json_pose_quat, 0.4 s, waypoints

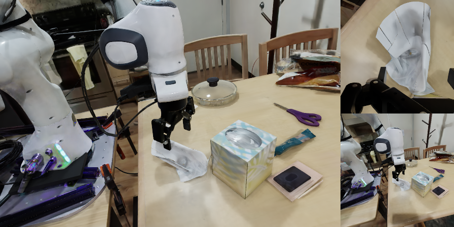R 352 -138 105, -3 2 -100, 74 67 -1, 88. Camera 316 -590 478, 5 85 -53, 97 -17 -17
{"arm": {"position": [0.352, -0.138, 0.105], "rotation": [0.015, -0.408, -0.913, -0.002], "gripper": 0.088}}

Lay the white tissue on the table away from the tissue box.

{"arm": {"position": [0.360, -0.151, 0.092], "rotation": [0.002, -0.406, -0.914, 0.000]}}
